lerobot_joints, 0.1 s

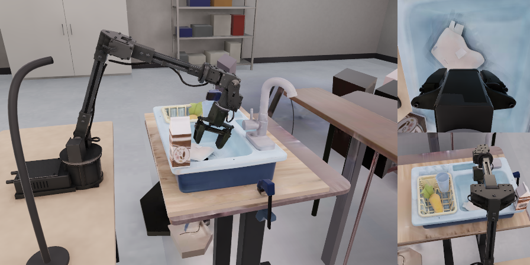R joints -9 21 -2 -2 92 -97, 314 -58 45, -36 2 -93, 93 -2 -36, 50. Camera 108 -716 384, 24 88 -42, 97 -26 1
{"j1.pos": -8.8, "j2.pos": 20.5, "j3.pos": -2.4, "j4.pos": -2.0, "j5.pos": 92.0, "j6.pos": -97.4, "grip.pos": 97}

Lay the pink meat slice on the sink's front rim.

{"j1.pos": -8.6, "j2.pos": 21.9, "j3.pos": -1.0, "j4.pos": -3.0, "j5.pos": 89.4, "j6.pos": -97.2, "grip.pos": 100}
